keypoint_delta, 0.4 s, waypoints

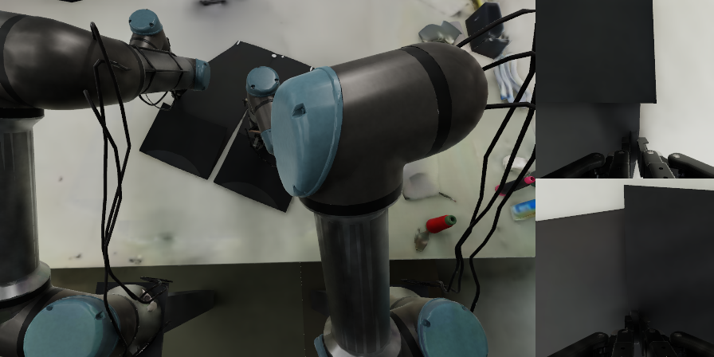R -2 888 429, 0 100 0, -41 0 -91, 9. L -302 917 621, 0 100 -1, -92 0 40, 11. Camera 948, 2 95 32, 100 -2 0

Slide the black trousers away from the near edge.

R519502540491501492511501505 L474498439508499489492499510
